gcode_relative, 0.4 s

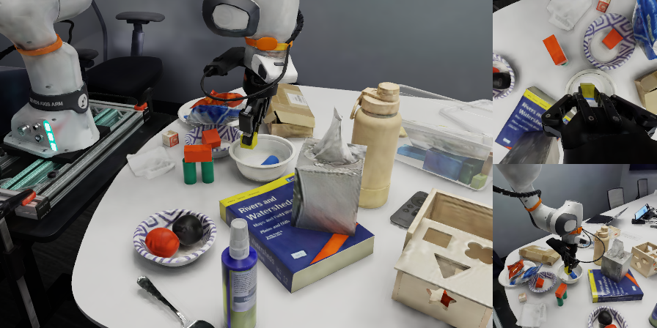R 441 53 99, -18 1 -98, 12 99 -2, 30. Camera 689 -820 577, -24 82 -52, 96 28 0

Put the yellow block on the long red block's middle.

G91 G1 X-44.3 Y-33.6 Z34.1 A-0.1 B0.2 C11.3 S0.3
